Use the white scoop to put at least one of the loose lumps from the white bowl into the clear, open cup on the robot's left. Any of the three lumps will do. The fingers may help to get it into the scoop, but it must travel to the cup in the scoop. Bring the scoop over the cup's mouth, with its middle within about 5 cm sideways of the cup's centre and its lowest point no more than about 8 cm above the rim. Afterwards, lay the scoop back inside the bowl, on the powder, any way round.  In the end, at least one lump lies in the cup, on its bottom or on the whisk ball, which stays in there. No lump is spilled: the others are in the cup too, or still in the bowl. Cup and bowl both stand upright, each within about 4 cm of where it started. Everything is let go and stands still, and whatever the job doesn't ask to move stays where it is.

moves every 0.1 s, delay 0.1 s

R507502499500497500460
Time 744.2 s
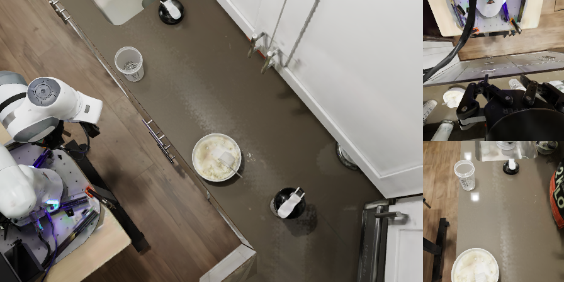C579 R412828333502600507447495585088e314753257

R515504498500494500460
R529507497499488500460
R542509495499483499460
R543508496498484499460
R547508496498482500464
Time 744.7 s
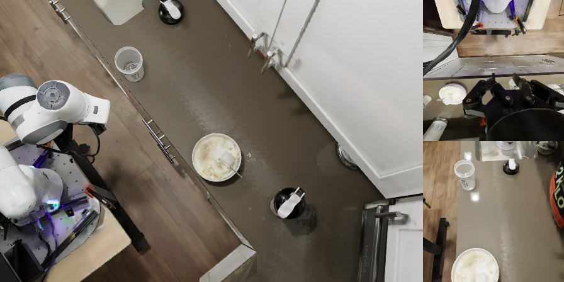C579 R419830332502600508438495579050e319750259

R550508497498481500474
R548507497498482500484
R550508497498481500494
R552508497497480499500
R550507497497481499500
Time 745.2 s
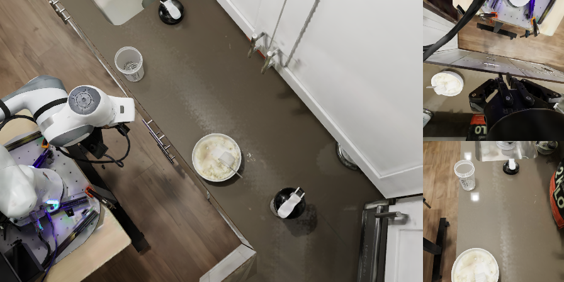C579 R433834330501600507423496563018e332743265

R551508497497481499500
R553508496498480499500
R551508496498481499500
R552508495497481499500
R554509495497480498500
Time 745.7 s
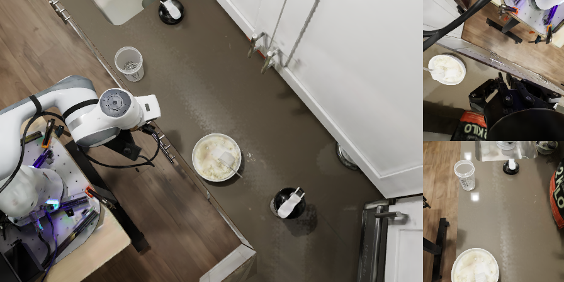C579 R449838329499600506410497544018e347738272

R551508496497481498500
R552509496498481498500
R553509497498480499500
R550508498499481499500
R552508499499481499500
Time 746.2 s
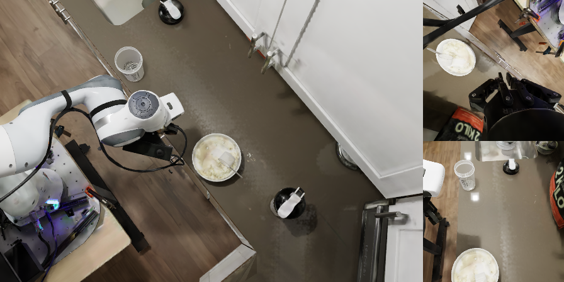C579 R465842326500600503402499521018e360737281

R554509500499481499500
R551508500500482499500
R553509500500481499500
R554509499499481499500
R551508499499482499500
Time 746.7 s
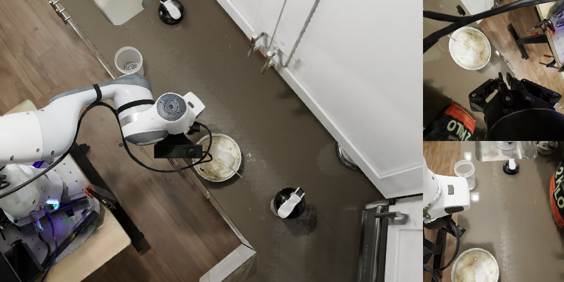C579 R481845324499600502400500498018e373739291

R553510498499482499500
R551511497499482500500
R548510496499483500500
R535507497500488500500
R528508499500491501500
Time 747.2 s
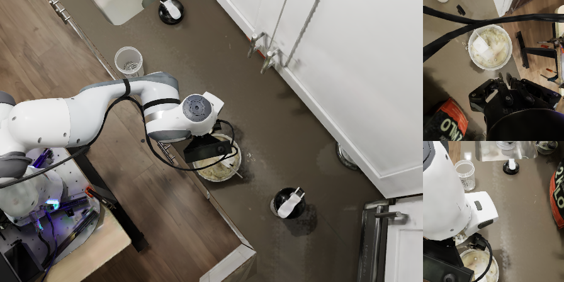C579 R497850323501600500403501477018e385743301

R522507500501492501500
R520507501501493501500
R518507501501493501500
R516506501501494501500
R513504502501495501500
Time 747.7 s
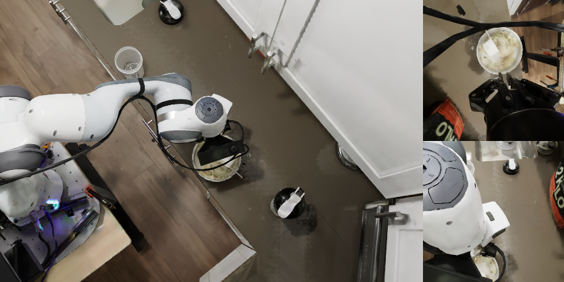C579 R503854322501600499405500468018e391747305

R512503502502496501500
R511503503502497501500
R511503502502497501500
R510503502502497500500
R508502502502498500500
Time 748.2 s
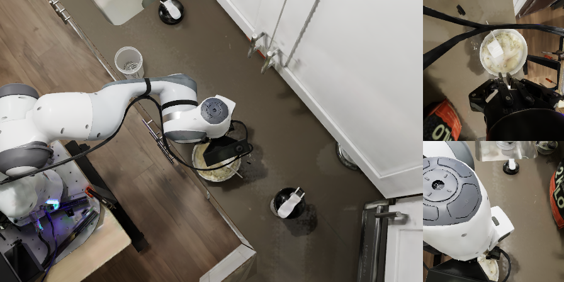C579 R506856322500600498407500464018e394749307

R507500503
R506498503
R506497503
R506497503
R506497503
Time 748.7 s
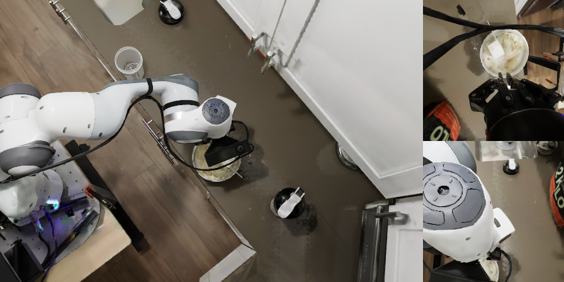C579 R506857322500600498407500463018e395750307

R505497502
R503499501
hold
hold
hold
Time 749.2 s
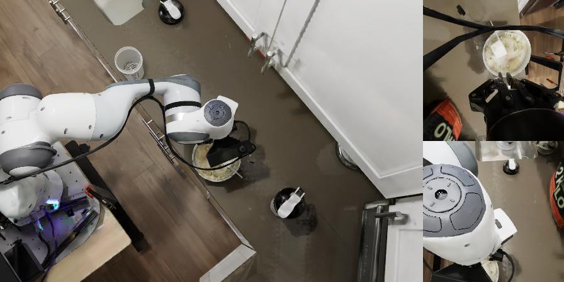C579 R508857322501600500407501463018e396750307

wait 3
R499508498
R498517496
R498527494
R498531494
R499530495
R500526496
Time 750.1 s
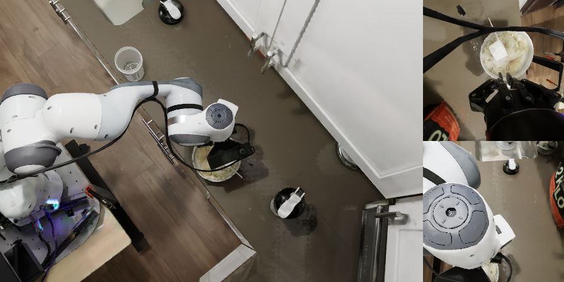C579 R507863321499600500407499463018e398752308

R500521498
R500517499
R500514499
R499510499
R499509499
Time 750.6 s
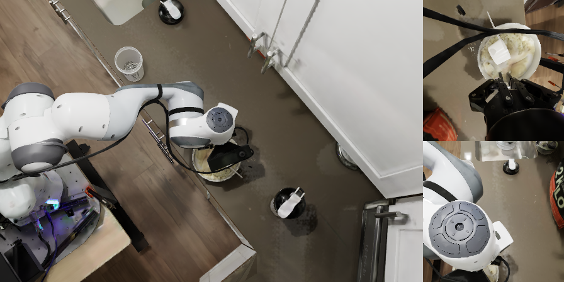C579 R507870320499600500407499463018e400754309

R499509499
R500510499
R500510499
R500508499
R499506499
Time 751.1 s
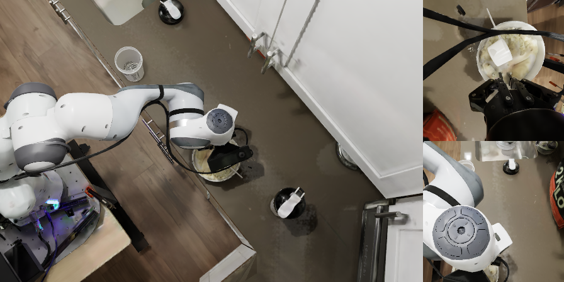C579 R508873320499600500407499463018e401755310

R499503499
R499502499
hold
hold
R498501499
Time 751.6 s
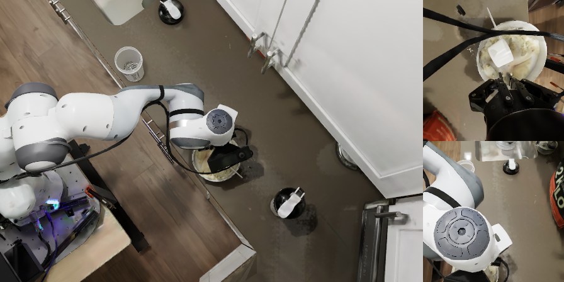C579 R508874320499600500407499463018e402755310

R498500500
R498498500
R498497501
R498496501
R498497500
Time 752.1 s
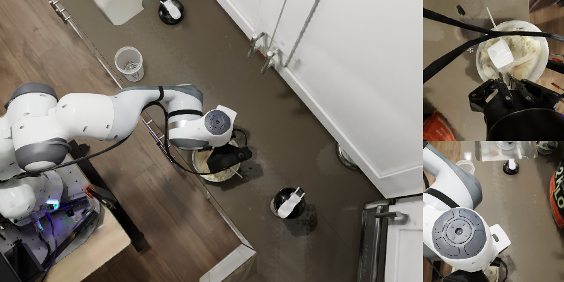C579 R508875320501600500407500463018e402755310

R498498500
hold
hold
hold
hold
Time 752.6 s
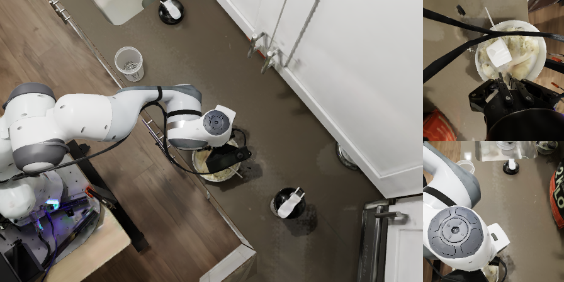C579 R507874320501600501407501463018e401754309

hold
R501502500
R501504499
R501506499
R501508499
R502510499
R502511500
R502510499
R502510499
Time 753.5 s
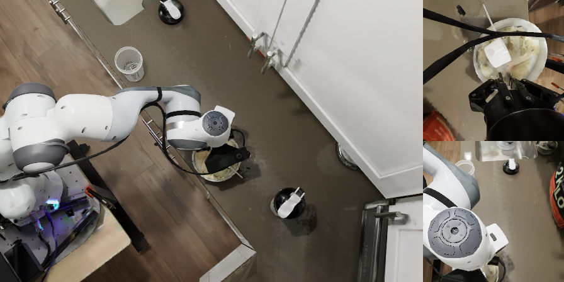C579 R506875320500600501407501463018e401754309

R501511499
R500511499
R500511499
R500511498
R500511498
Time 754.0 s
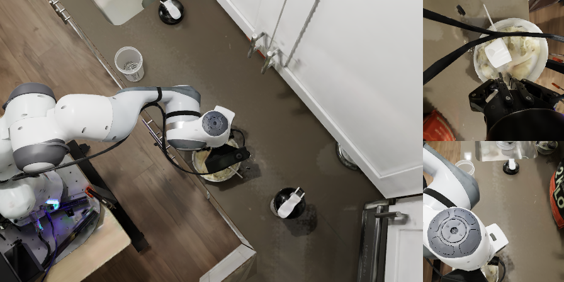C579 R507875320501600501407501463018e401754309

R500511498
R500511498
R500511498
R500511498
R500511498
R499505498
R498500498
R498501498
R497502498
R498504498
R498506498
R498508498
R498511498
R498511498
R498511498
R498511498
R498511498
R498510498
R498510498
R498511498
R498510498
R498505498
R497500497
R497501497
R496502497
R497504497
R497506498
R498508498
R498511498
R498511498
R498511498
R498511498
R498511498
R498510498
R498510498
R498510498
R498510498
R498510498499500501482
R498510498499500501482
R497510498499500501485
R496510497499500502495
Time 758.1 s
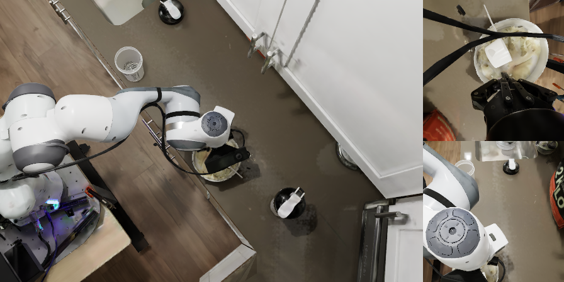C579 R507875320502600501407502463003e401754309

R496511497
R496511497
R496510497
R497510497
R497510497
R497510497
R499505498
R501500499
R502497499
R502494499
R503493498499500502518
R503493497499500502518
R503493498499500502515
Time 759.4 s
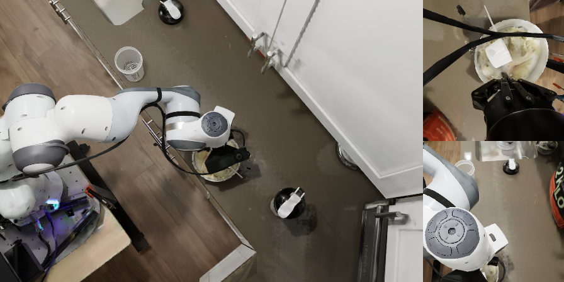C579 R507875320502600501407502463008e401754309

R502494498499499502506
R502494499
R502494500
R502494500
R502495499
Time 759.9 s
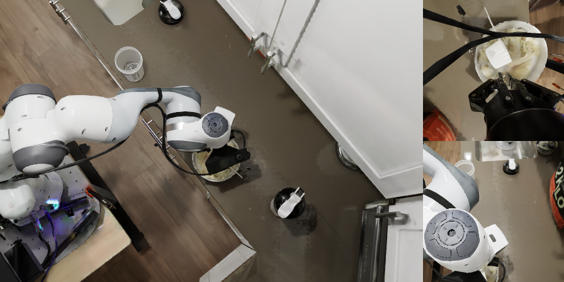C579 R507875320501600501407502463019e401754308

R502497498
R501499498
hold
R501502499
R501502500
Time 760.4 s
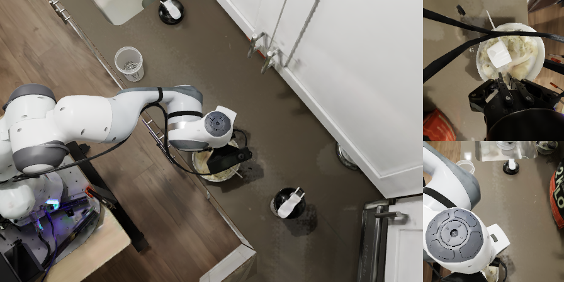C579 R507873319500600501408500462019e401754308

R501502500
hold
hold
hold
hold
hold
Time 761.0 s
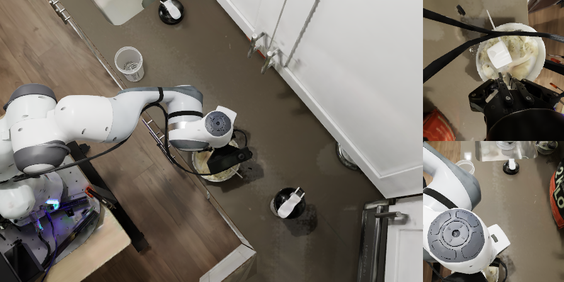C579 R508874319500600500408500462019e401755309

hold
R499501500
R498502500
R497504500
R497506500
R497508500
R497509500
R498510500
R499510501
R500508501
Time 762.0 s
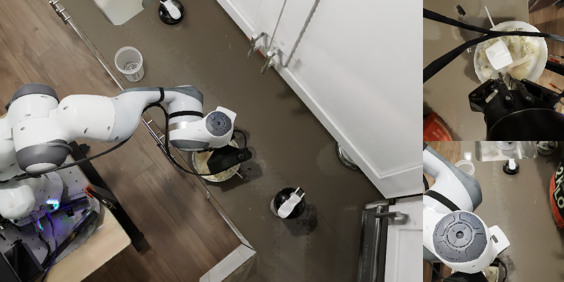C579 R507876319498600500408498461019e402755309

R501507501
R501505501
R501505501
R501505501
R501505501
R500505500
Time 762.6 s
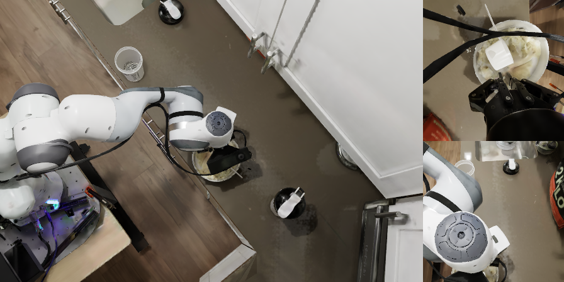C579 R507877319499600500408499461019e403756309

R500505501
R499505501
R498505501
R498505501
R498505500501501499482
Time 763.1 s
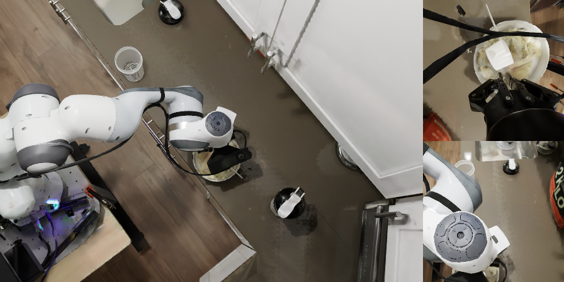C579 R507877319499600500408499461019e403756309

R498505500501501499482
R497505500501501499484
R496505500500501500493
R496504500500501500493
R496504500500501500493
R496504500
R496504500
R496504500
R496504500
R496501499
R497498499
R497491497501502500493
R498483496502503500493
R499474492505509499493
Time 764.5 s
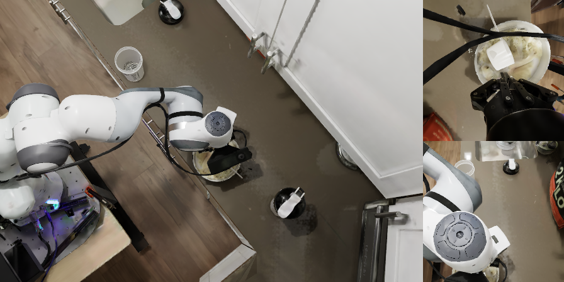C579 R508877319500600500408500462008e402755309

R499464489509514499493
R495462486513519499493
R490463484515521499493
R485467483516523500493
R482470484516523500493
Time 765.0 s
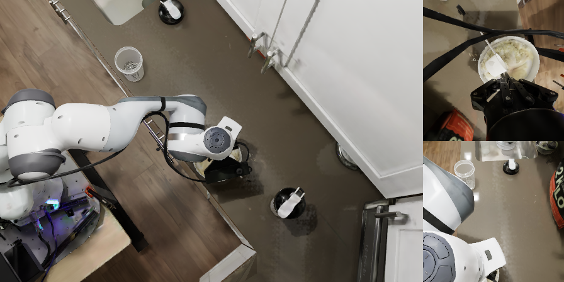C579 R510869314504599510402506481008e400752304

R484474485517524499493
R486477486517524499493
R491481486516524498493
R495484486516524497493
R498486486516524497493
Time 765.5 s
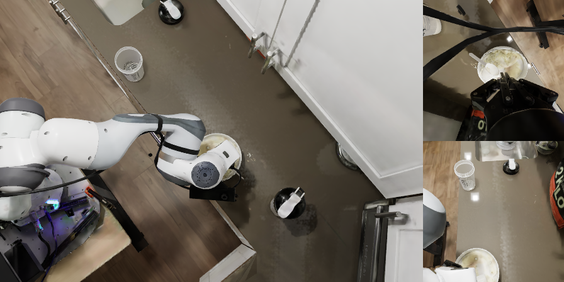C579 R508863306511596527401508512008e395748297

R499487486516524497493
R499487486515523498493
R499487487514521498493
R498487491511517498493
R500489495511516498493
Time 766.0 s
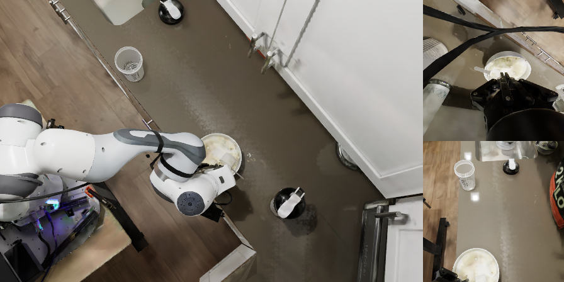C579 R510861299523590538409505541008e393746294

R501491497511517497493
R501492499510514497493
R500494502508511498493
R500495506507509498493
R502496508506507498493
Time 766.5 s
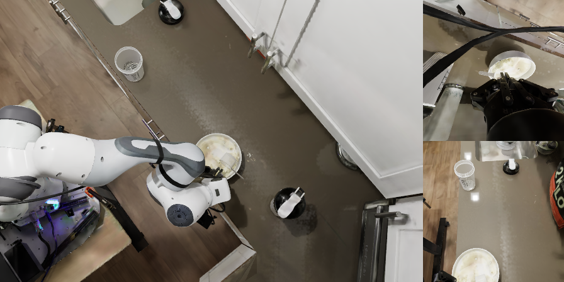C579 R511862297531585543418501557008e393746292

R501495507504505498493
R500494504502503498493
R500494503
R500493502
R500493503
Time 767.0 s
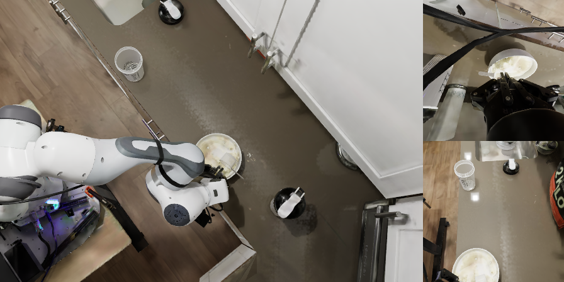C579 R511862298534583544421500561008e393746293

R500493503
R499493503
R498494502
R498495502
R498497501
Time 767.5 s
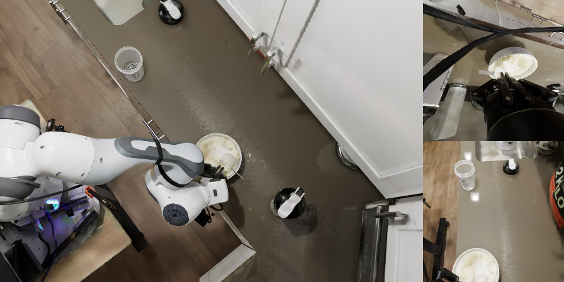C579 R512861299535583544422500562008e392746293

R498499501
hold
hold
hold
hold
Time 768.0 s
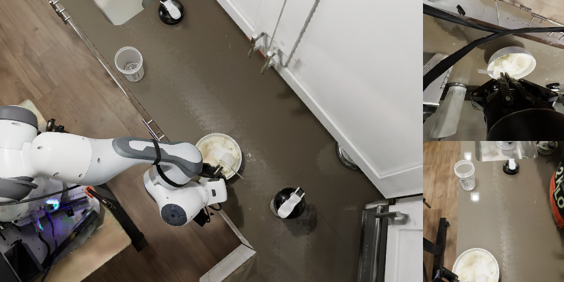C579 R511860299535582544422500562008e391745292

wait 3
R503504500
R505507501
R509513504
R511518505500499501493
R512518504
R515517504
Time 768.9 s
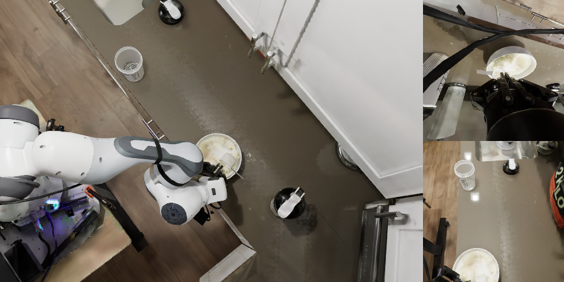C579 R511862301535582545421500562008e392746293

R516515504
R516512505
R515510505
R515509505
R514507505
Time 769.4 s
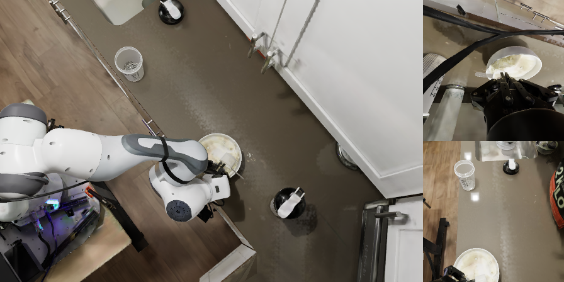C579 R513866303534582545421499561008e396748294

R514507505
R514506504
R512506503
R511505501
R509505500
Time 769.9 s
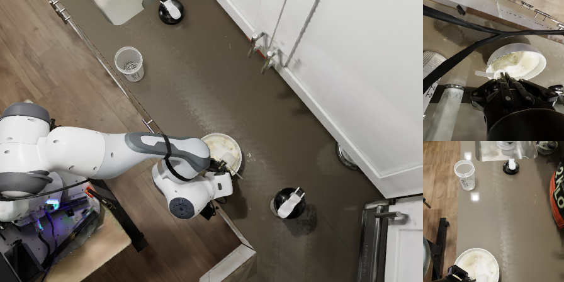C579 R515867304534582545421500561008e397749295

R509505500
R509504500
R509504500
R507504500
R505504500
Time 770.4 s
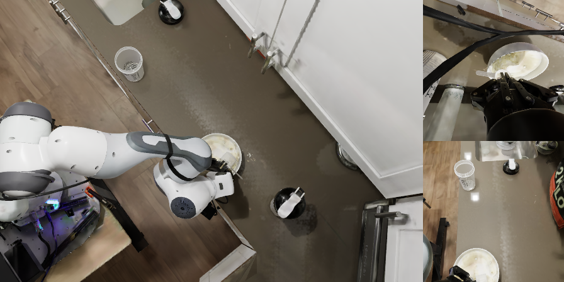C579 R516867304535582545421500561008e398749296

R503502500
hold
hold
R499498500
R498498500
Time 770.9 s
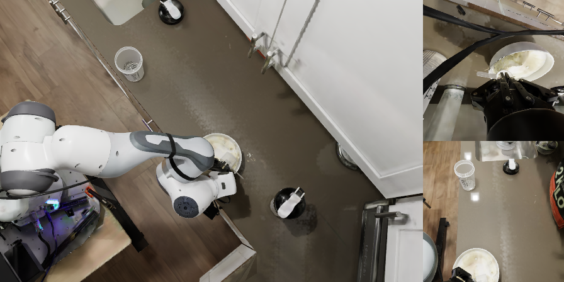C579 R518869304535583544421500561008e400751296

R498498500
R498499500
R498498500
R498498501
R498498501
R498498501
R498498501
R498498500
R498499500
R498499500
R498500500
